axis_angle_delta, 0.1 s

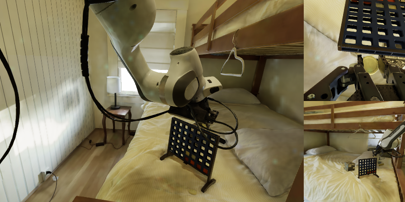R 646 -204 380, 54 -20 -82, 25 97 -7, 30. Camera 32 -293 640, 83 48 -28, 51 -86 4

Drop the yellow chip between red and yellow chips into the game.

position: 1.2 -0.5 -0.7; rotation: 0.56 -0.23 -0.80 4.3; gripper: 0.0
